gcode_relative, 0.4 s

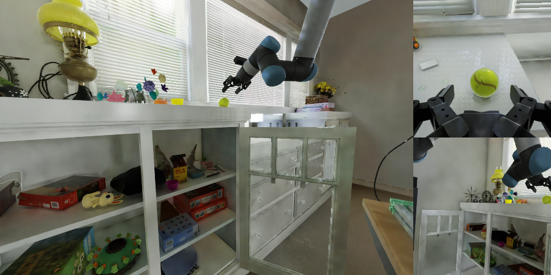R 665 -324 86, 80 -32 -50, -37 -93 -1, 85. Camera 269 450 -64, 58 -80 -11, -81 -58 -2

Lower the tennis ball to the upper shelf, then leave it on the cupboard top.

G91 G1 X-0.7 Y0.6 Z0.8 A0.0 B0.0 C0.0 S84.9
